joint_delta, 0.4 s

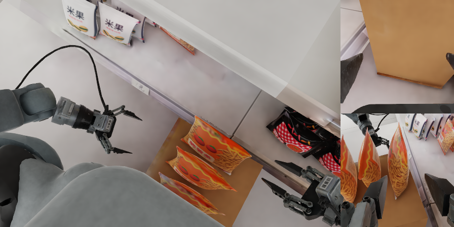R joints -16 -11 -41 126 61 1 -51, 260 -146 361, 7 86 -51, 99 -14 -10, 50. L joints 110 -29 -24 -100 -23 -30 39, 183 184 105, 27 -86 -43, -96 -30 0, 101. Camera 112 21 1080, 18 12 -98, 54 -84 0

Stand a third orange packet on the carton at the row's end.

R502500502501502504497501 L500500500500500500500501
